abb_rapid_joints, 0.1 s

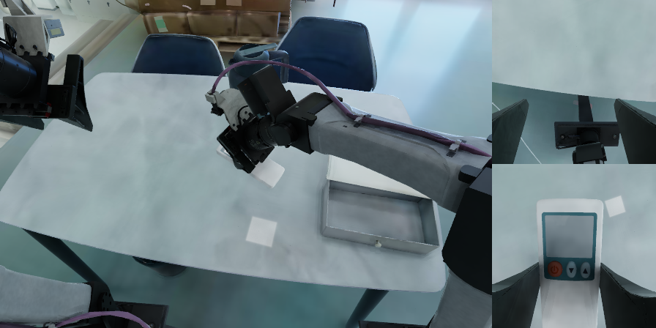R joints 44 112 93 -29 -8 -11, 349 57 135, 37 56 -74, 85 -52 3, 57. L joints 12 86 110 -87 6 11, 277 360 310, 48 0 -88, 0 -100 0, 87. Camera -20 8 625, 57 7 -82, 7 -100 -4
T_ROB_R: MoveAbsJ [44.4,112.4,92.9,-29.3,-8.4,-11.4], vmax, fine, tool0;
T_ROB_R: g_MoveTo 56.8;
T_ROB_L: MoveAbsJ [12.2,85.9,110.5,-86.8,5.8,10.8], vmax, fine, tool0;
T_ROB_L: g_MoveTo 87.0;

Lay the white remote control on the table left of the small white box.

T_ROB_R: MoveAbsJ [46.4,119.4,101.7,-31.5,-4.2,-6.1], vmax, fine, tool0;
T_ROB_R: g_MoveTo 16.1;
